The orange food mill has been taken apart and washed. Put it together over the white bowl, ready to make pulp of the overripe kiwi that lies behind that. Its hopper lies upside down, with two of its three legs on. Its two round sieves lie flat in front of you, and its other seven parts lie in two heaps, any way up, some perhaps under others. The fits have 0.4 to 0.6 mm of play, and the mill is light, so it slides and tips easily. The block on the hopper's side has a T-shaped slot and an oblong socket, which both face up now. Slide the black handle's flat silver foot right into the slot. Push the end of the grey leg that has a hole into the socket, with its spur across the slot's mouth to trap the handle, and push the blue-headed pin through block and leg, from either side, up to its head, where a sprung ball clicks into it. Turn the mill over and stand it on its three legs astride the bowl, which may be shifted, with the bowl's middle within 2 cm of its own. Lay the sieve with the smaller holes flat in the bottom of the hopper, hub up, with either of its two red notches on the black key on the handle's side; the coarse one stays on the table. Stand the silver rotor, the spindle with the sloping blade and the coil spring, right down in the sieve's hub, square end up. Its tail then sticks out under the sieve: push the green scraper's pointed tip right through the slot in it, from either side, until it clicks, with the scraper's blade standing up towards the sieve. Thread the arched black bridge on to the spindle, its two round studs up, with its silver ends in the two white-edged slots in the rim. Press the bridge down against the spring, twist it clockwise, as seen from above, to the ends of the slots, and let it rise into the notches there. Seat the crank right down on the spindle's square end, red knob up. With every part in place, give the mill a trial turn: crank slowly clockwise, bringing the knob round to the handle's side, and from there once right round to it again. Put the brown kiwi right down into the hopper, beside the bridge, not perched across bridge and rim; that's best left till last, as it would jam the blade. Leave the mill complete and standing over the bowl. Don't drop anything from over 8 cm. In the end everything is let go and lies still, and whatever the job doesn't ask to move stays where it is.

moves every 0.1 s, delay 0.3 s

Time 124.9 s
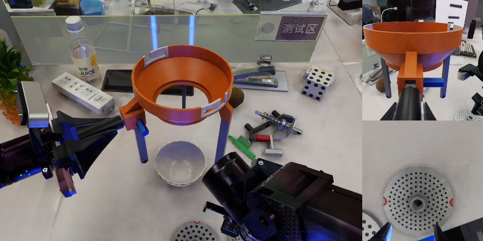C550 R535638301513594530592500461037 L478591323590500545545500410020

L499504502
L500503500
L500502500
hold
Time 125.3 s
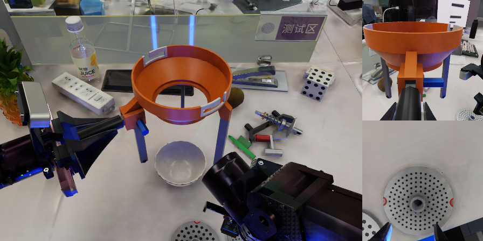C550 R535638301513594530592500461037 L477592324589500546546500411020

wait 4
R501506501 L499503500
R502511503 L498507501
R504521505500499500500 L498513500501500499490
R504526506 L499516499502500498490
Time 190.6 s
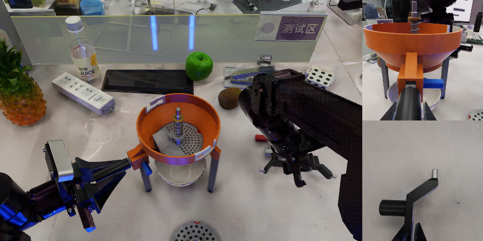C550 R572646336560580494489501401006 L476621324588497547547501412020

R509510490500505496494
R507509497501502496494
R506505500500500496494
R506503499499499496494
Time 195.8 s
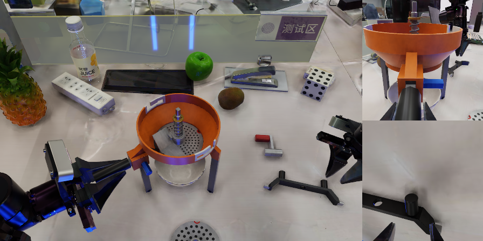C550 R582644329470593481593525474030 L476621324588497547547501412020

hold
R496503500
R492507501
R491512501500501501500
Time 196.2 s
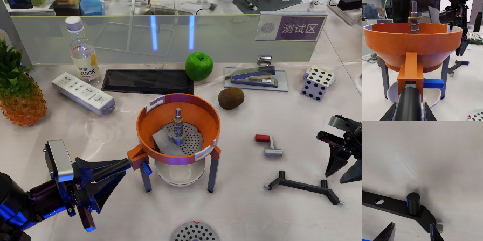C550 R582643329469593481593525475030 L476621324588497547547501412020

R493515502
R497516501
R498515501
R499511501
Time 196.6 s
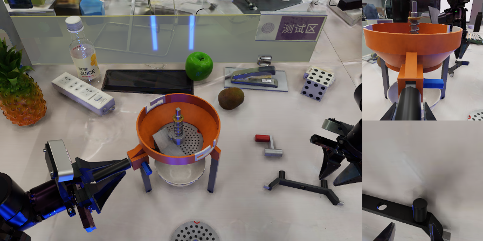C550 R579646328469593480593526476030 L476621324588497547547501412020

R500506501
R500503501500501500469
R500502501500501500469
R500502501500501500483
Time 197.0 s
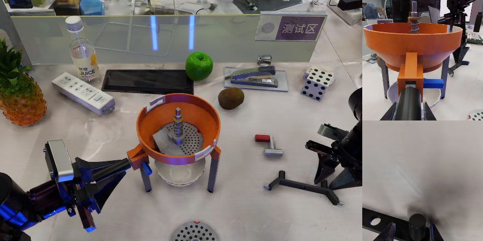C550 R579650328468593481593527475030 L476621324588497547547501412020

R501502501500501500487
R501502500499501500487
R500502500500501500487
hold
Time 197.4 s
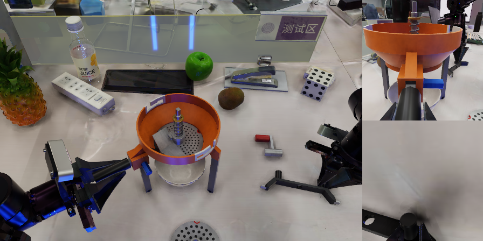C550 R578651328468593481593527475013 L476621324588497547547501412020

hold
R501499500
R501497500
R500485500
R500473500
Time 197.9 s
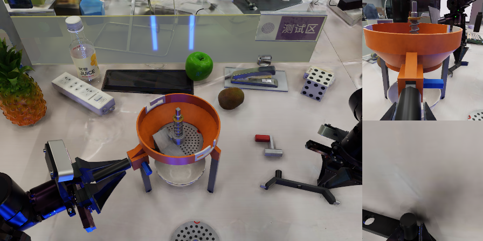C550 R578651328468593481593527474013 L476621324588497547547501412020

R499457498504501497490
R497447496507502496490
R492440497512504493490
R488441497515505492490
R483442498517506490490
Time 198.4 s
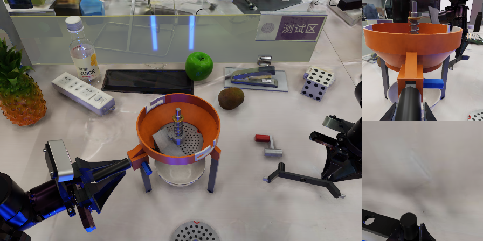C550 R578641329469594484593526474013 L476621324588497547547501412020

R482445500519506490490
R479450500519507490490
R478452502519507490490
R475457503519507490490
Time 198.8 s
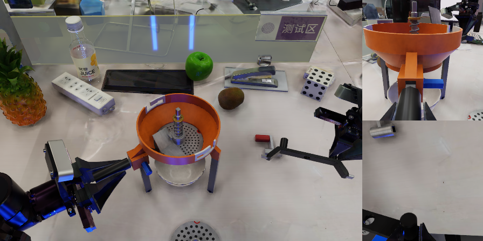C550 R572619328478597504594522474013 L476621324588497547547501412020

R473460503520508490490
R470464504520508490490
R468466506521509490490
R469473506520509491490
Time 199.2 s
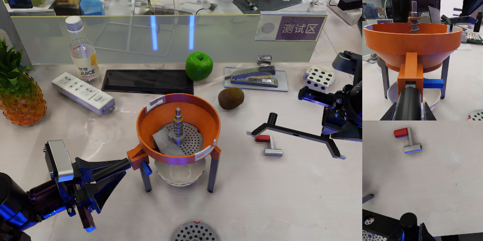C550 R562602328491596527595517473013 L476621324588497547547501412020

R471476506519509491490
R479481507516507493490
R477483507515507494490
R473484507516507493490
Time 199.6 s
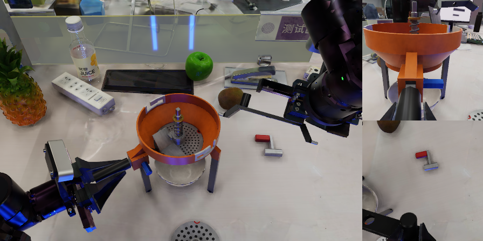C550 R548593328504588548595512470013 L476621324588497547547501412020

R472486506516506494490
R473487507516507494490
R471488508517508494490
R469490507516507494490
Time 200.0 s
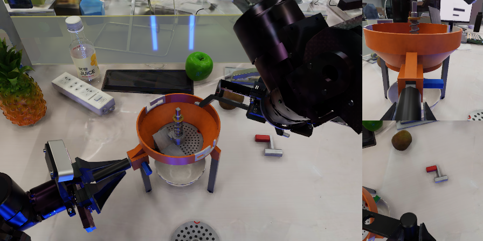C550 R536589329513578561594509468013 L476621324588497547547501412020

R471491507516507495490
R476491507515507496490
R479493506513506496490
R484493505511505497490
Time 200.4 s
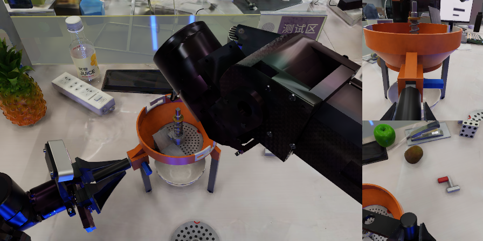C550 R523588330522567571593507465013 L476621324588497547547501412020

R488492504510504498490
R495490504508504499490
R497492504507503499490
R498495503506503498490
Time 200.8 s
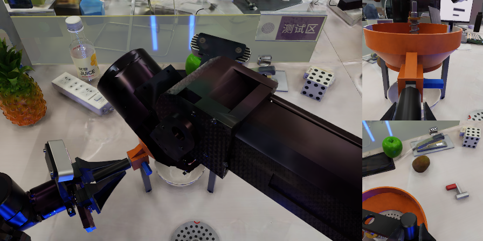C550 R514589331528558577592506462013 L476621324588497547547501412020

R496497503506503498490
R496497503505503499490
R496495503506503499490
R497494503506503499490
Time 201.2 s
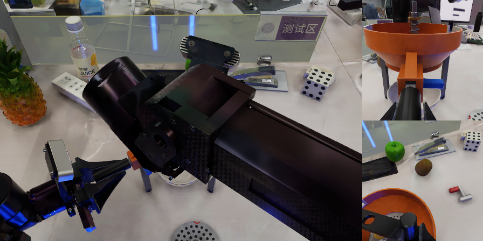C550 R511590331530555578592506461013 L476621324588497547547501412020

R499494502506502499490
R501494503505502500490
R503492502505502500490
R503490502504502499490
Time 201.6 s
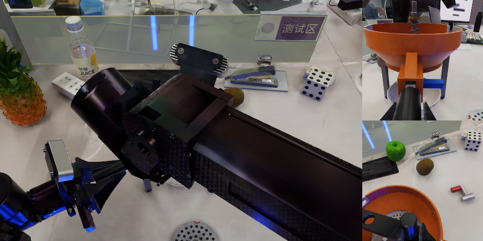C550 R509592332531553579592506460013 L476621324588497547547501412020

R503490502504502499490
R504490502504502499490
R504492501504502499490
R502493501503501500490
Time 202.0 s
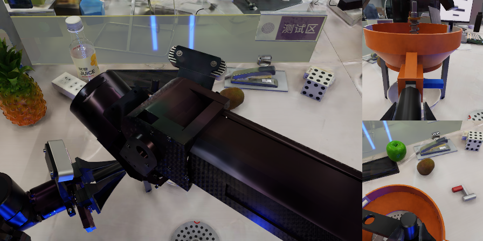C550 R509592332531553579592506460013 L476621324588497547547501412020

R501495501
R501496500
R501498500
hold
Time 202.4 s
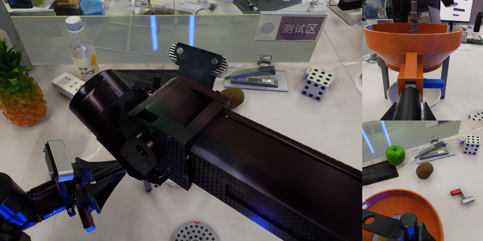C550 R509591332532550580591507459013 L476621324588497547547501412020

hold
hold
hold
R502503500
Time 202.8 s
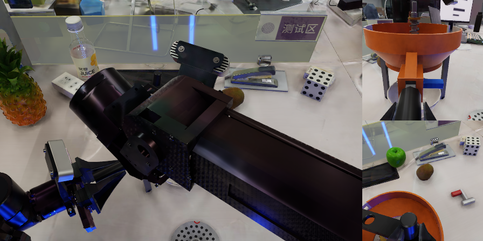C550 R509590332532550581591508459013 L476621324588497547547501412020

R503506499
R503507499
R504507500
R503504501
R501504501
R500505501
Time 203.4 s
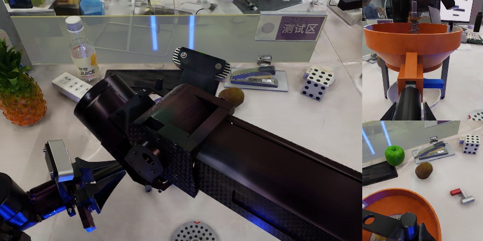C550 R510592332532550581591507459013 L476621324588497547547501412020

R500504500
hold
hold
hold
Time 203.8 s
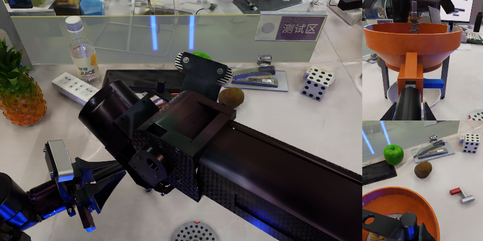C550 R511594332532550581591508459013 L476621324588497547547501412020

hold
R498502499
R497503498500499500490
R497504498
R497503498
R497501498
R497499497
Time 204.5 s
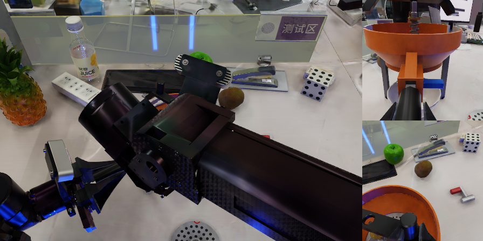C550 R511595331532550581591507459013 L476621324588497547547501412020

R497499496
R497499496
R497501497503500498490
R498503498505500496490
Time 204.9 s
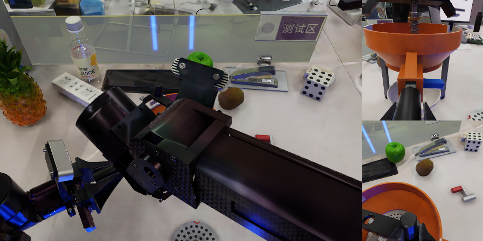C550 R510595331531550581591507460013 L476621324588497547547501412020

R499505500508500493490
R498505500510500491490
R498507500510499490490
R499509501509499490490
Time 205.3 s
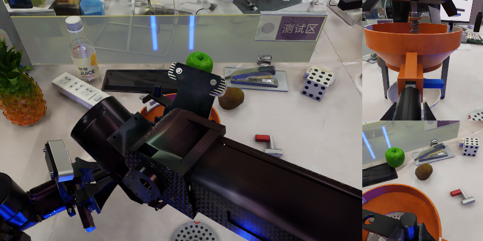C550 R510595330534544583591507459013 L476621324588497547547501412020

R499508501504499493490
R497507501499498496490
R497507500497498498490
R497507500497498499490
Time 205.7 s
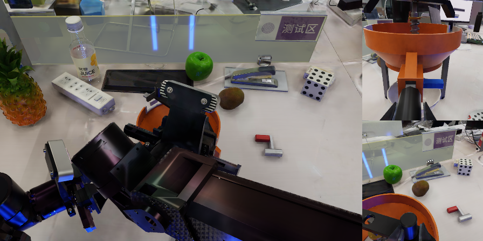C550 R510596330539526588591504459013 L476621324588497547547501412020

R497507500497498499490
R497507500497498499490
R498507500497498499490
R498507500497498499490
R498506500497498499490
R499506500497499499490
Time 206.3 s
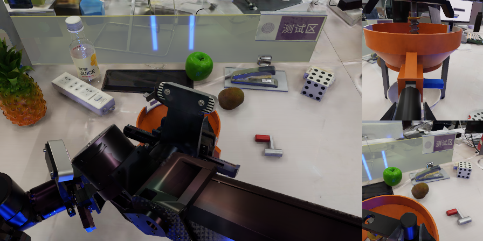C550 R510596330539525589591503459013 L476621324588497547547501412020

R499505500
R499505500
R499505500
R499504500
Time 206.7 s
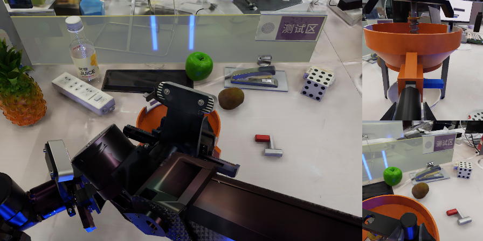C550 R510595330539525589591502459013 L476621324588497547547501412020

R499503500
R499503500
R499502500
R499502500
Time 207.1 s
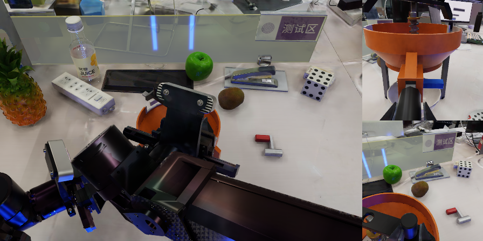C550 R510596330539526588592501460013 L476621324588497547547501412020

hold
R500498501
R502494502500500500490
R503494502
R503494503
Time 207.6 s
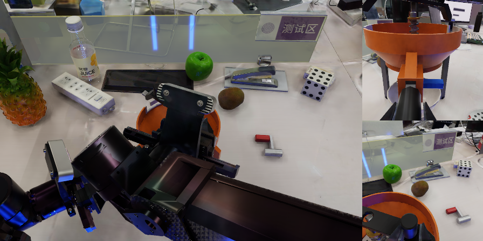C550 R510596330539527588592501460013 L476621324588497547547501412020

R505486503506504501490
R505485504507504502490
R506485504507504502490
R505486504507504502490
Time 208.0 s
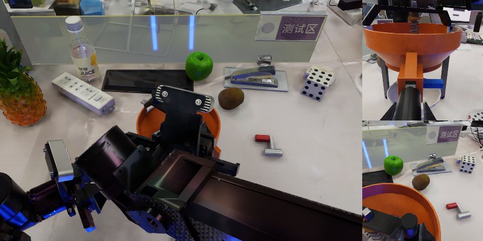C550 R509599330536531588593497463013 L476621324588497547547501412020

R504486502507504503490
R503487501507504503490
R502488500507504503490
R502488499507504503490
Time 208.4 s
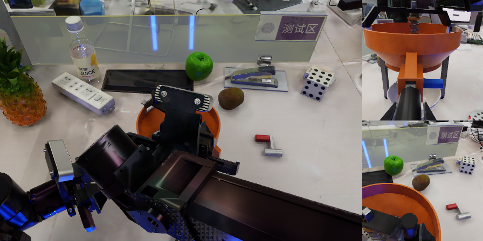C550 R509599331536531588593496464013 L476621324588497547547501412020

R502488499507504503490
R502488500507504502490
R502488500506503502490
R502487500506503502490
R502487500506503502490
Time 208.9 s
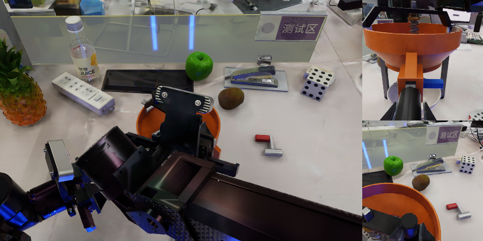C550 R509599330536531588593497463013 L476621324588497547547501412020

R502488500506503502490
R502488500505503502490
R502491500504502502490
R502493500503502501490
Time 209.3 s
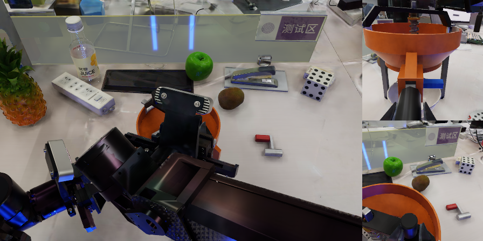C550 R509599330537530588593497462013 L476621324588497547547501412020

R502496500
R501498500
hold
hold
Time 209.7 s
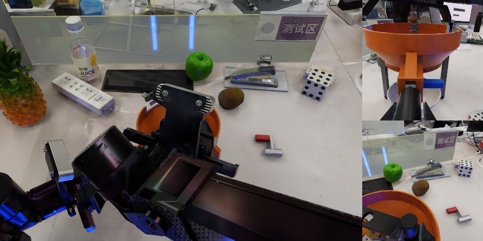C550 R510597330538527588592500460013 L476621324588497547547501412020

hold
hold
R500502500
R500503500
R501502501496500499490
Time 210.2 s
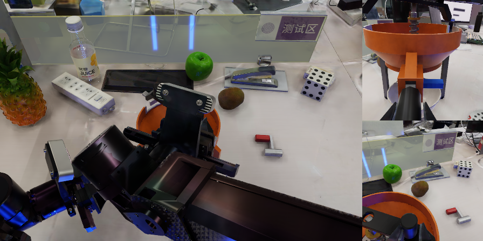C550 R510597330539526588592501460013 L476621324588497547547501412020

R502502501492500497490
R502503501489500497490
R501506500488500496490
R501507499491500497490
R501507499495500499490
R500506500
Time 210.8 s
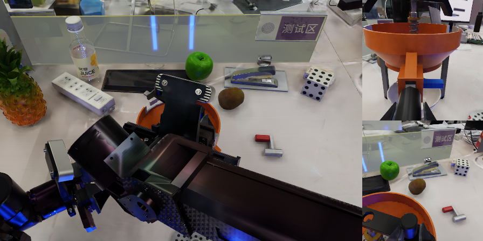C550 R510595331540532586591496459013 L476621324588497547547501412020

R500506501
R500505501
R500505501
R500504500
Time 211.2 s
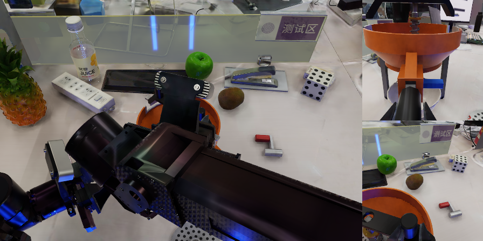C550 R510595330541535584591492459013 L476621324588497547547501412020

R500503500
R500502500
hold
hold
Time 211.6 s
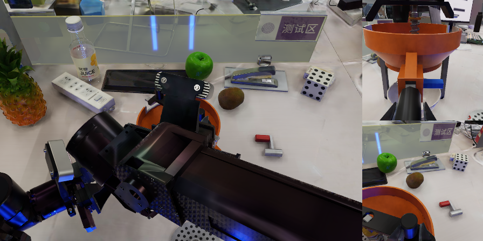C550 R510596330540536584591492460013 L476621324588497547547501412020

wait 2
R499501500
R499502500499499500490
R499504500
R499505500
R499502500
